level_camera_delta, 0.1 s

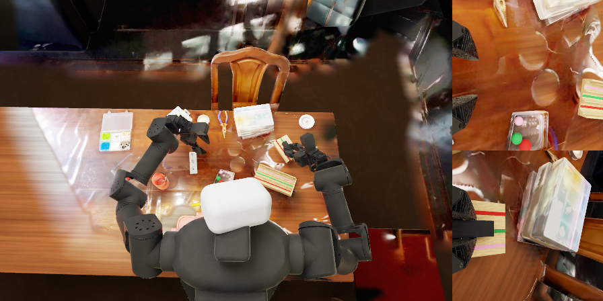R 286 1251 482, -36 72 60, 86 1 51, 22. L -105 1258 485, 48 87 -12, -24 0 -97, 44. Camera 1345, -1 94 35, 100 1 0

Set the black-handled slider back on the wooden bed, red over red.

R498479494502500500478 L500500500500500500501
